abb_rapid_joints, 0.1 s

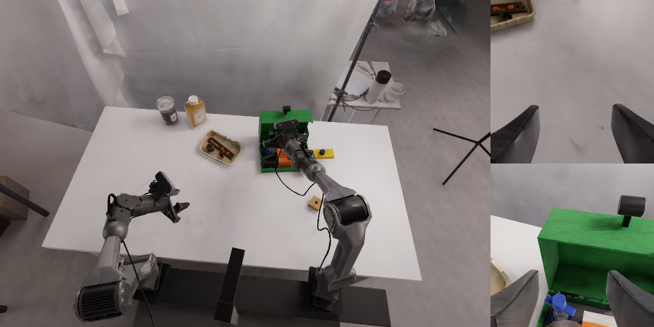R joints 35 108 -70 14 -2 -12, 508 -129 197, 83 28 -48, 31 -95 -3, 55. L joints 13 57 -30 -52 56 89, 221 210 171, 46 -53 -71, -75 -66 0, 55. Camera -150 -30 1059, 51 2 -86, 6 -100 1
T_ROB_R: MoveAbsJ [35.0,108.0,-70.1,13.9,-2.4,-11.5], vmax, fine, tool0;
T_ROB_R: g_MoveTo 54.8;
T_ROB_L: MoveAbsJ [13.1,57.1,-29.6,-52.3,55.7,88.5], vmax, fine, tool0;
T_ROB_L: g_MoveTo 54.7;

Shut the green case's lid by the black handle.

T_ROB_R: MoveAbsJ [34.1,110.6,-71.0,23.9,-13.1,-20.1], vmax, fine, tool0;
T_ROB_R: g_MoveTo 55.2;
T_ROB_L: g_MoveTo 54.8;
